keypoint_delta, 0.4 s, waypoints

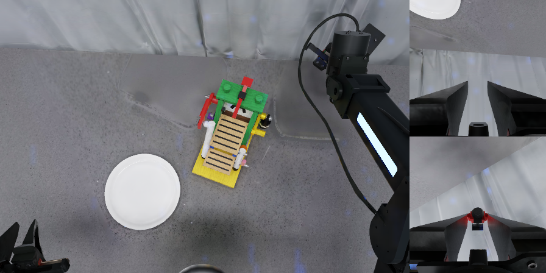R 322 630 394, 34 66 66, -79 -18 58, 28. L -282 487 4, -13 59 80, -99 -1 -15, 27. Camera 768, 0 95 31, 100 0 0

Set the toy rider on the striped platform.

R448419454426496538483489506 L500500500500499500500499499
